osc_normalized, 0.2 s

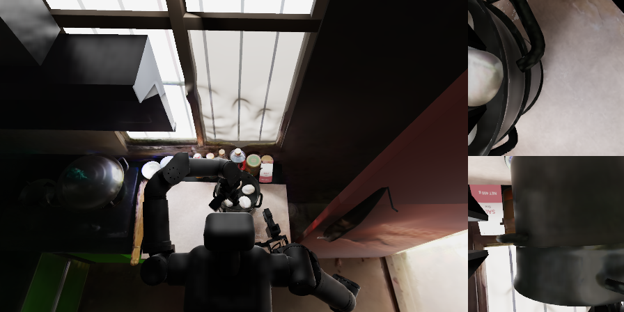R 322 -187 142, 95 31 3, -1 -7 100, 32. L 368 4 201, 0 0 -100, 64 77 0, 58. Camera -93 -10 1470, 49 0 -87, 1 -100 1

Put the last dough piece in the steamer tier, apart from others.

[0.000, 0.000, 0.000, 0.000, 0.000, 0.000, 0.40, 0.006, 0.005, -0.084, 0.006, -0.009, -0.005, -0.05]
